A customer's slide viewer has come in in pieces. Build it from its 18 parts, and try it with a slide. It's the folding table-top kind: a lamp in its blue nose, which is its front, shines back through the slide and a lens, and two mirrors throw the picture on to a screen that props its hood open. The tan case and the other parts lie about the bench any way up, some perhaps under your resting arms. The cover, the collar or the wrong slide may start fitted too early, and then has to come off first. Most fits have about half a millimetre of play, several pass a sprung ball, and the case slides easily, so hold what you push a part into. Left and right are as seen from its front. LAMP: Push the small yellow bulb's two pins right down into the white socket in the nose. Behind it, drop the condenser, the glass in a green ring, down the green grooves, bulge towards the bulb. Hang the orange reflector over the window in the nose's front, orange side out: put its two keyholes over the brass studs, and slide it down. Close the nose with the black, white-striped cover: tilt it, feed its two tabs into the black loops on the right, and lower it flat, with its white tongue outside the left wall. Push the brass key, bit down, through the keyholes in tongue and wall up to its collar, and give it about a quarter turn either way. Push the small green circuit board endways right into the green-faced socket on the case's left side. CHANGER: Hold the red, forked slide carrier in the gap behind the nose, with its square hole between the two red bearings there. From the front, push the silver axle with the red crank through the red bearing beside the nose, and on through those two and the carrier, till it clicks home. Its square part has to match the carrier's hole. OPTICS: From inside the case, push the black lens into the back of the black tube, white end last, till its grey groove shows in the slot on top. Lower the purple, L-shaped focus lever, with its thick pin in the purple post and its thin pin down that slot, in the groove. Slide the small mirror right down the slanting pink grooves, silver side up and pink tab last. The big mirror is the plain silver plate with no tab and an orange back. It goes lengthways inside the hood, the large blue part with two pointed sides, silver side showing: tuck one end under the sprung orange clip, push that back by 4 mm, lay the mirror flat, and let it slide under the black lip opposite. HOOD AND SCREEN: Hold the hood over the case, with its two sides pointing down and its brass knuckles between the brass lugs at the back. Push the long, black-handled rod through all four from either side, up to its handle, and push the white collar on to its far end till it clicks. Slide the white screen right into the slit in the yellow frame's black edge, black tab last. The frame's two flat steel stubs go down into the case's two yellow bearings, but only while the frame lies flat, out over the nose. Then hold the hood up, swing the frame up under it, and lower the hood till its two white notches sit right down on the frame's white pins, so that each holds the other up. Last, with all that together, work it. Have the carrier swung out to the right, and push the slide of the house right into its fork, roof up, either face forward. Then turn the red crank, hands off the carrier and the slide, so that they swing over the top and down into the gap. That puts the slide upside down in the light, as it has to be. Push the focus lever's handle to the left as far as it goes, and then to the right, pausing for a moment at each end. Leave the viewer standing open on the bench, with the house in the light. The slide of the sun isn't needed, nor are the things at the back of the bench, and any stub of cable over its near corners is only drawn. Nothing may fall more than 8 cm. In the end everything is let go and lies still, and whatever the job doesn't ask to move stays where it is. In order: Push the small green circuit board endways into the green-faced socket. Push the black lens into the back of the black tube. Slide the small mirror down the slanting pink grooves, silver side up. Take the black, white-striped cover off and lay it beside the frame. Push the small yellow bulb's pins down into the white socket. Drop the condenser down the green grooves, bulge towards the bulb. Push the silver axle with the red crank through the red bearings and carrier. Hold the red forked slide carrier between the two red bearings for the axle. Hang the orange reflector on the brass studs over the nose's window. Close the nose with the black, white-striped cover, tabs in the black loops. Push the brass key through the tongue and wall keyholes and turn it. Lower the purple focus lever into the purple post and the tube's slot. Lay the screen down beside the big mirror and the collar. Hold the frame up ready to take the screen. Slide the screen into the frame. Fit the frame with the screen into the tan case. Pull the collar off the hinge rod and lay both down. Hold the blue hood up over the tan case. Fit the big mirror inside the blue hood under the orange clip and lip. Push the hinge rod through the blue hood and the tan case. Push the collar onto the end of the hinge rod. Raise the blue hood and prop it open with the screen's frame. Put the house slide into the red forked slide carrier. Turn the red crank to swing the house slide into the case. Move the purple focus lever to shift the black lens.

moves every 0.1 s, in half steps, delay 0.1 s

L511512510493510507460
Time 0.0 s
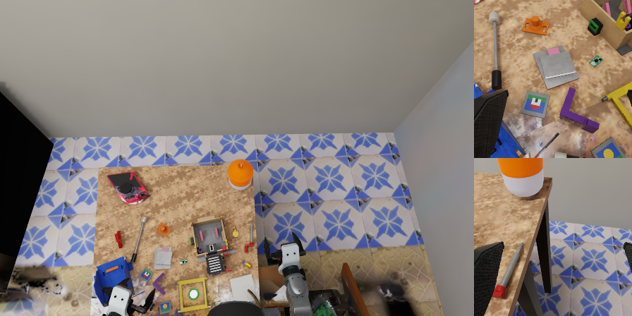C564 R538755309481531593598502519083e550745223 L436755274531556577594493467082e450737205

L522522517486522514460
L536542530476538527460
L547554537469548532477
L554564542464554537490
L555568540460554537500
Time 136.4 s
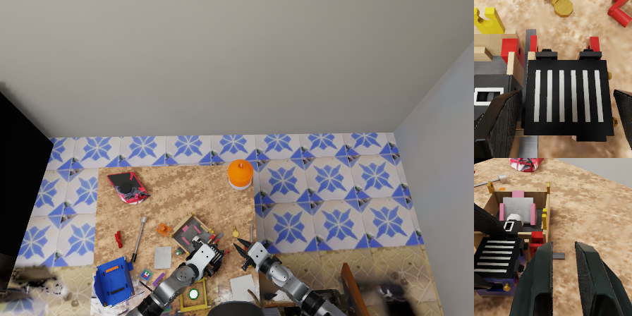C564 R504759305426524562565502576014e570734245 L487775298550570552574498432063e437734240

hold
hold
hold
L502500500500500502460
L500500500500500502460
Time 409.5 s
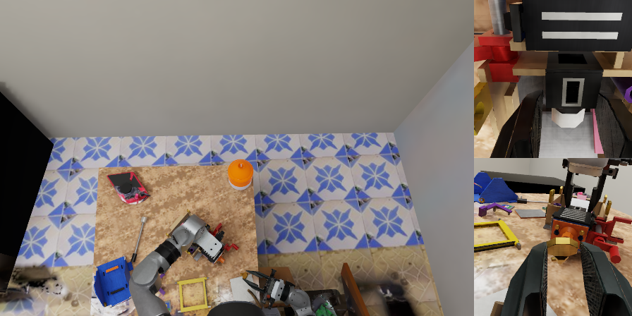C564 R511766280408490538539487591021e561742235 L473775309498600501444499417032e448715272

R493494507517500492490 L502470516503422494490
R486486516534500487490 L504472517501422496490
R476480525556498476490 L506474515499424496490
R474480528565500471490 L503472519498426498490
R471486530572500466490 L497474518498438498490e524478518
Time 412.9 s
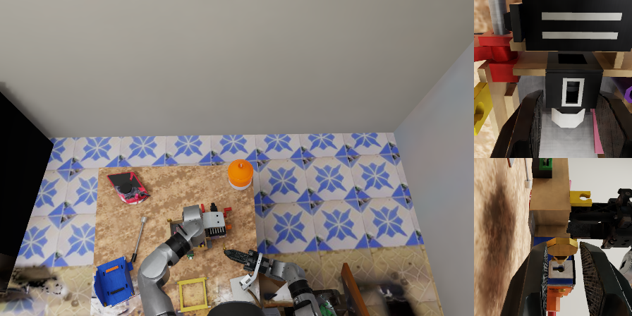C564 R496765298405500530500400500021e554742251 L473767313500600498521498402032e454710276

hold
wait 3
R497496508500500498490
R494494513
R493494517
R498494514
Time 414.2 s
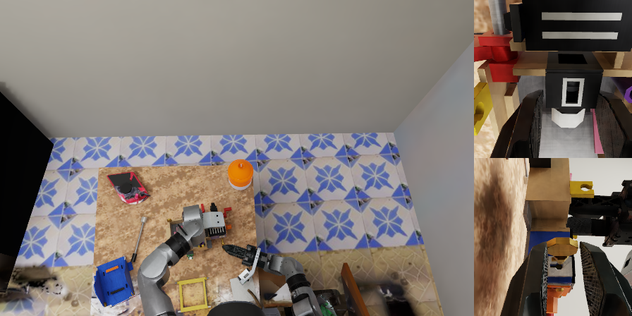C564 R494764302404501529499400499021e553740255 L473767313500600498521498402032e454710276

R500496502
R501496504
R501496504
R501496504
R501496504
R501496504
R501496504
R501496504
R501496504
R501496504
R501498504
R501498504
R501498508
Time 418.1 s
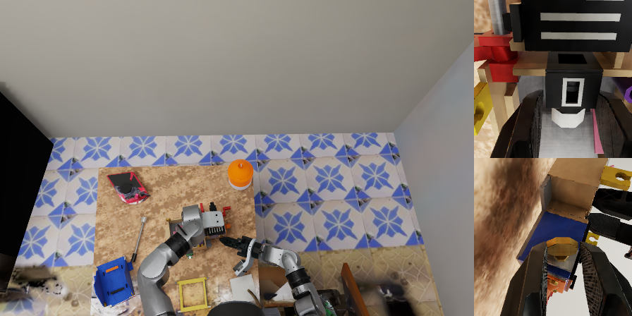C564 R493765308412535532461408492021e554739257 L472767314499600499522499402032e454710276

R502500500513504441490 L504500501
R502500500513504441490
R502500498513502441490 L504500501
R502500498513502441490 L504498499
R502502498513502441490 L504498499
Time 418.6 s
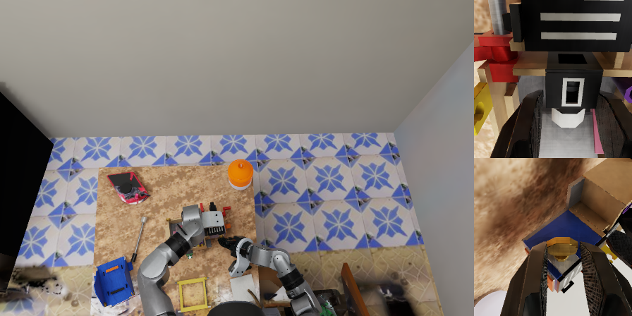C564 R493765308435566538425436484021e551739258 L472767314500600499522499402032e454710276

R502502500513502439490
R502502500513502439490e465482533
R502502498513502439490e461480533
R502502498513504441490
R502502498509504451490
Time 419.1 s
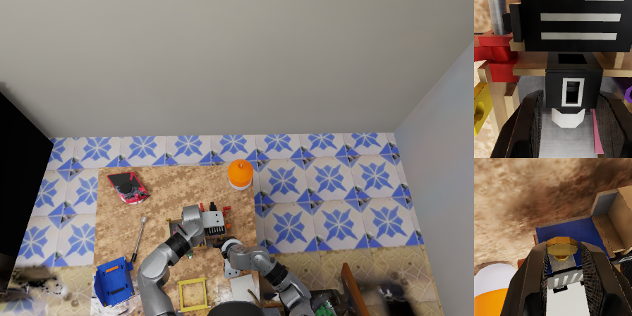C564 R493765308471584546404478480021e543735265 L473767314499600499522499403032e454710276

R500502500508502457490
R500502500506500475490
R500502500504500488490
hold
hold
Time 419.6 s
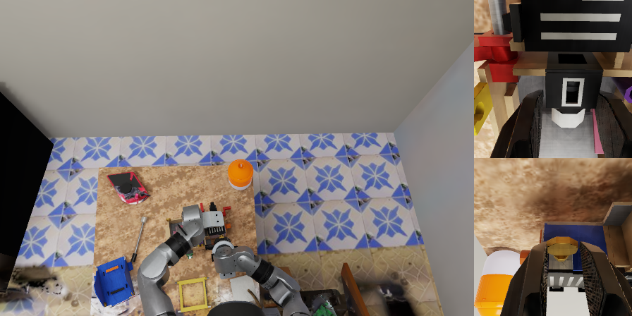C564 R493765308491586549402501480021e537733268 L473767314499600499522499402032e454710276

hold
R500498502
hold
R500498502500500500514
R499498504500500500509
R499498504500500500507
L491500509504494503490
L489500508504494503490
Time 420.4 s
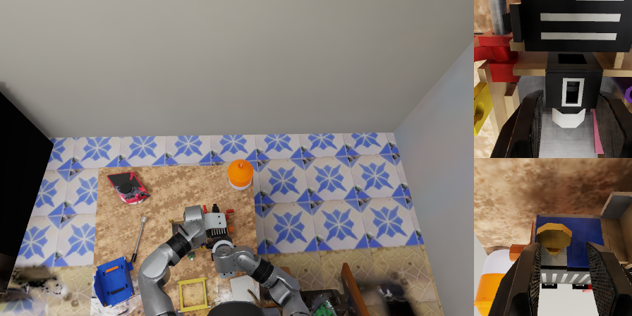C564 R493764308491586550402501480030e537733268 L474767313501600497519496402032e454710276

L489500506502494502490
R501490494 L493500505
R504482488 L493500505
R505464481 L495500503
R507456477 L495500503
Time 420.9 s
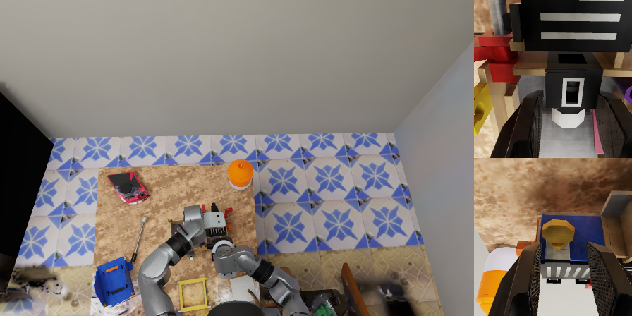C564 R494762308491586550402501481030e538731269 L474767313500600497521497402032e454710277

R522438477 L495498503
R538430473 L495498503
R537434457490500503500e563388542 L495500503
R550432463490502501500 L493500503
R551446467490502501500 L493500503e500488502
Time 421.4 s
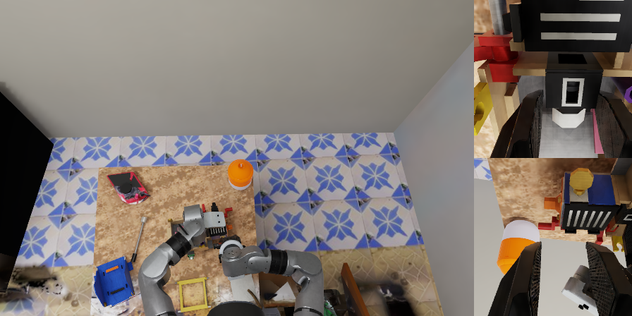C564 R501746305492585553402503480030e549714279 L474767313500600497521497402032e455710277

R548456473493502503500 L493500503e500488502
R539468483 L492502501
R530474490 L490504501
R514484498e519462495 L498506498504514503490
R508488503e512460498 L507510495508532501490
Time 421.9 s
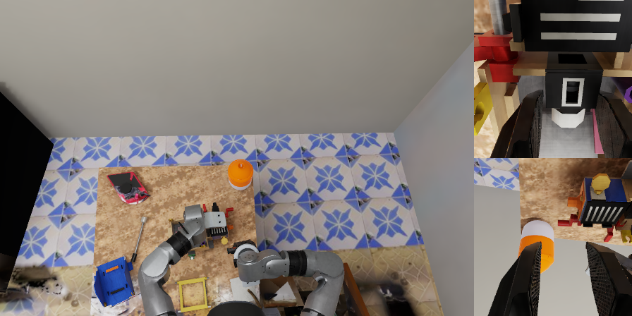C564 R509738300492586549402502480030e559703278 L475767313501600497520497402032e455709277

R504498503 L517514494510556499490
R502504500 L519518495512568502490
R503500505 L519518495510574501490
R503496507e502472498 L518518490510574503490
R503496508e502464498 L518518486506574503490
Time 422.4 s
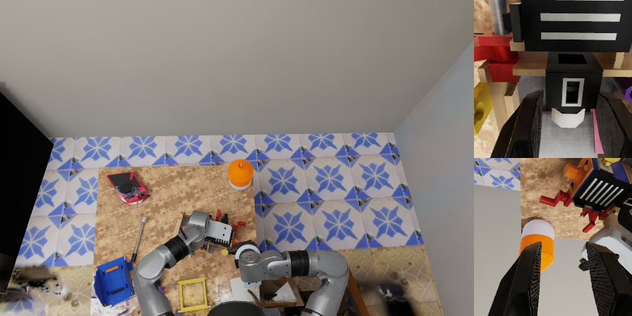C564 R510737300491587549402501480030e560699278 L480769312503600503477503403032e452709276

R505498507 L514518484505574505490
R506506503 L513520480503576505490
R503500505 L511518479503574505490
R503496507e500476498 L509518477499574506490
R503496508e498472498 L510516475499574508490
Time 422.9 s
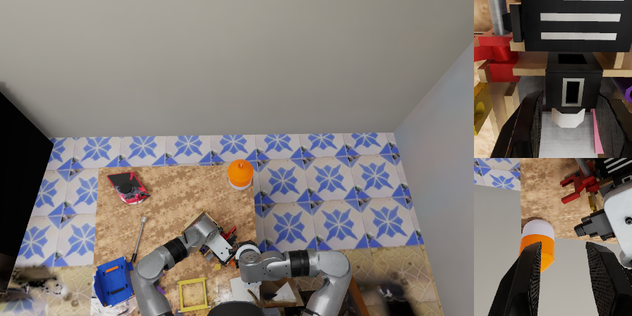C564 R510738300491587549402501480030e560694278 L484772307503600503428504431032e451709275

R505498507 L506520473497570508490
R505504505 L507520469495568507490e510512501
R503498507 L504518474495552507490e508514501
R503496508 L505514481497536506490
R503494508e498484498 L501508490500516502490
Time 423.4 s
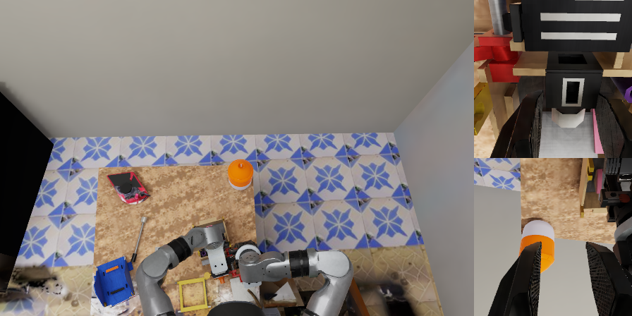C564 R510738300491587549402502480030e560691278 L487775301499600500404500474032e453710276

R503494508e498484498 L499508494
R503496508 L499506496
R503500507 L496506497
R503496508 L496506497
R503496508 L496506497
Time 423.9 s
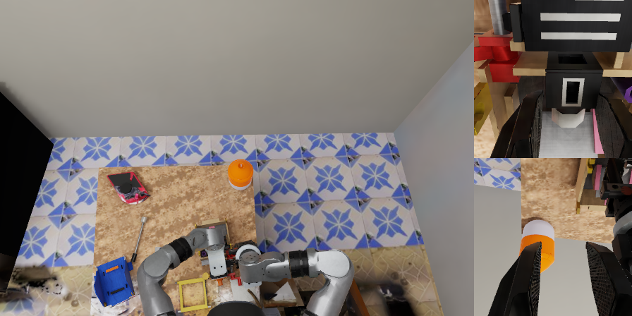C564 R510738300491587549402502480030e559689278 L488775301498600501402499479032e454710276

R503496508 L496506497
R503496508 L494506497
R503496508 L496506497
R503496508 L496506497
R503496508 L496506497
R501496508 L496506497
R501496506 L496506497
R501496506 L496504499
R499496506
R499498504
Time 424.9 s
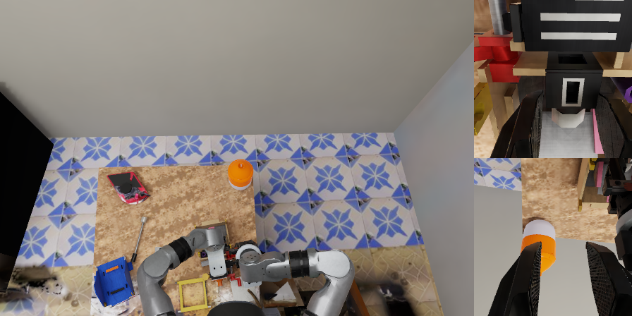C564 R510738300492587549402501481030e559689277 L487776300498600500402499479032e454710276

R499498504
R499498504
R499498504 L498506500
R499498504 L498510500
R499498504 L500512500
R499498504 L500514500
L502516498
L502514498
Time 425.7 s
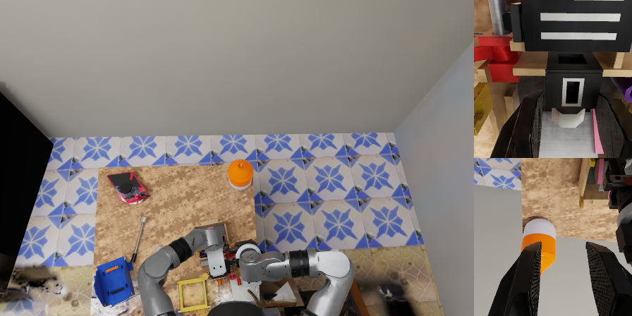C564 R510737300491586549402501481030e559689277 L487778301499600500403499477032e454711276

L500508498
L502504498
L503504496
L502504498
L503504496
L503504496
L501504496
L500504498
L500504498
L501504496
L503504496
L502504498
L500504498
L501504496
L503504496
L501504496
L500504498
L500504498
L501504496
L501504496
L501504496
L500504498
L500504498
L500504498
L503504496
L503504496498502500514
L503502496498502500509
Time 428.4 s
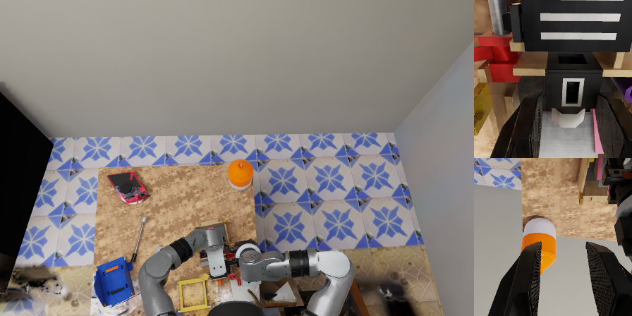C564 R510737300491586550402501481030e559689277 L487779301499600500403499478032e455712276

L501502496498502500507
L501502496
L499502496
L498502498
L500492498
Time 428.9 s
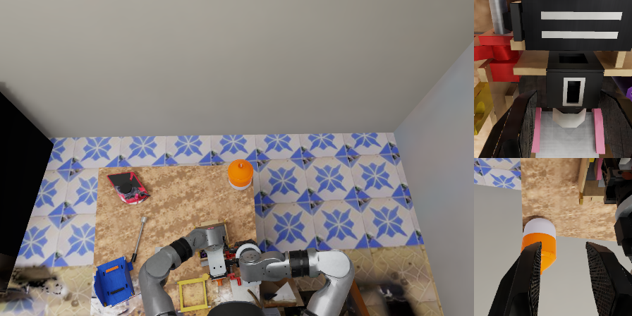C564 R510737300491586550402501481030e559689277 L487779301499600500403499478040e454712276

L498480500500498502500
L498464502502498500500
L502454500501496496500
L498448516509486481500
L493446531517478468500
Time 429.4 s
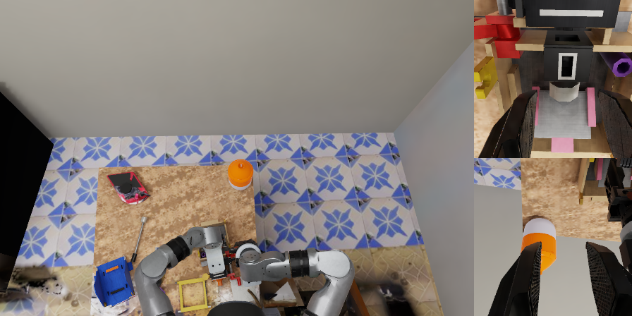C564 R510737300491586550402501481030e559689277 L486773303500600503403501476040e451709275

L470460536520462458500
L459478528517454454500
L426482507504446460480
L410472493497444465480
L400458467487448480489
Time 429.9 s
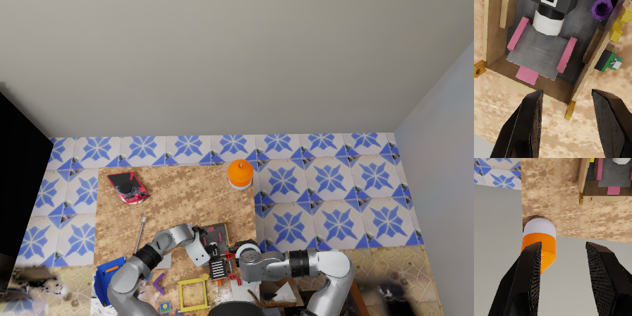C564 R510737300491586550402501481030e559689277 L472766309520596518420527447027e437705266

L403452447479454491500
L415458421471464506500e461470432
L421468402465470517500e471472433
L444496389463482529500
L459520383464490537500
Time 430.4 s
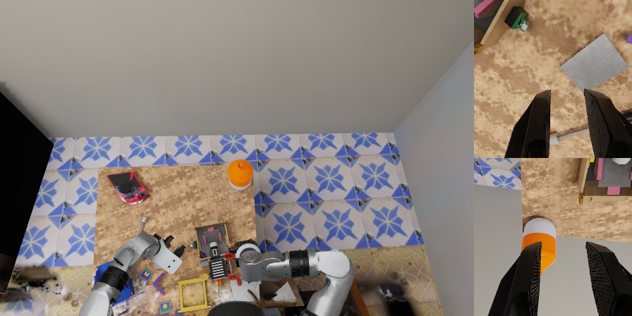C564 R510737300491586550402501481030e559689277 L449758295512599508441514421021e427698251

L482558388466500538500
L486576399470506538500
L497576423478510529500
L499568437480510523500
L499552453485506518500
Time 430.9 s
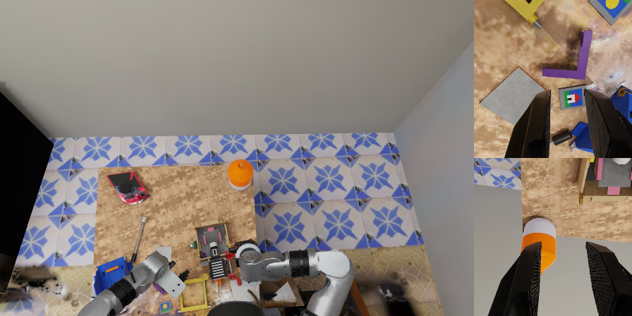C564 R510737300491586550402501481030e559689277 L447769276489599490440485422021e426700248

L498542461488504514500
L496524473493502509500
L497514479493502505500
L496506483494502501500
L498506484494502501500
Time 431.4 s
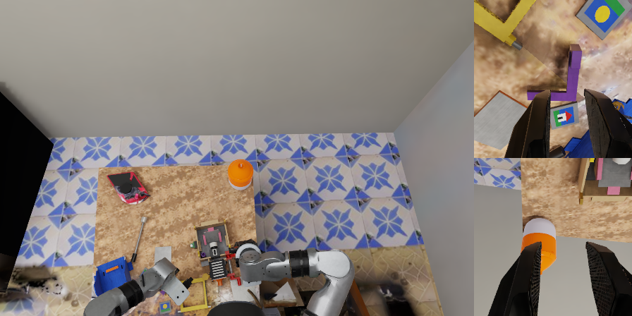C564 R510737300491586550402501481030e559689277 L447774273481597486440478423021e427704251

L498506484494502501500
L498506484
L498506484
L498506484
L498506484
L498506484
L498506484
L498506484
L498506484
L500504488
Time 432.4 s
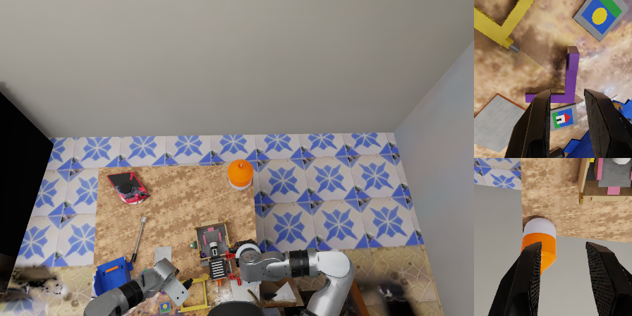C564 R510737300491586550402501481030e559689277 L447775272481597485439477424021e427704251

L499504492
L499502496
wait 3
L499506496500500498500
L499510496
L497512495503502496500
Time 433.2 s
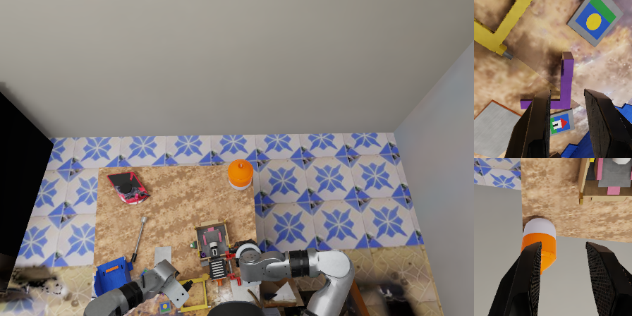C564 R510737300491586550402501481030e559689277 L447775270481597484439476425021e427704250

L496510497
L496510497
L496512499
L496514497
L498512498
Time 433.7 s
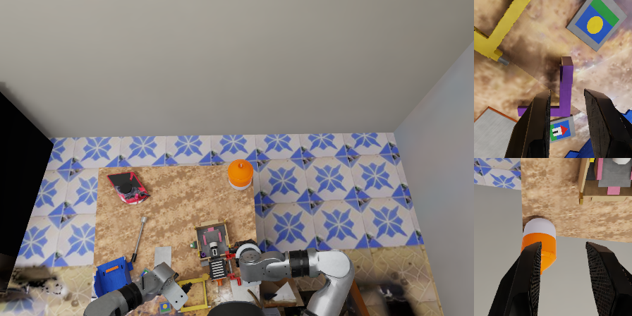C564 R510737300491586550402501481030e559689277 L446778270482597485438478425021e427705250

L496512499
L496512499
L496514497
L498512498
L498512498
